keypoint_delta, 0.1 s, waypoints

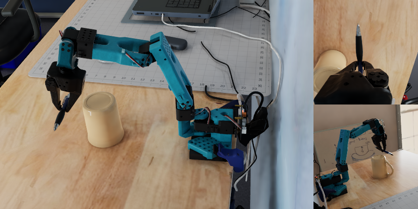R -227 481 600, -29 96 0, -95 -29 7, 8. Camera 596, -4 63 77, 100 7 0

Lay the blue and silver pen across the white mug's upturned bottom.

R513488515496498498514504505
